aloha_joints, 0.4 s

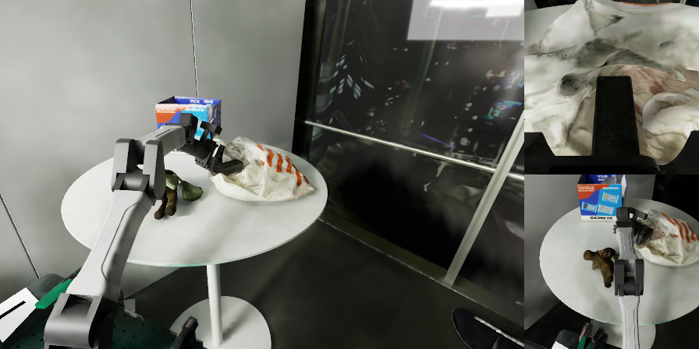R joints 21 152 147 -39 35 27, 625 150 28, 76 -33 -56, -38 -92 2, 44. Camera -115 -342 443, 83 35 -43, 40 -91 4
[0.361, 2.651, 2.566, -0.676, 0.608, 0.475, 0.59]

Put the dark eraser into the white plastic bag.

[0.347, 2.658, 2.574, -0.672, 0.580, 0.456, 0.85]
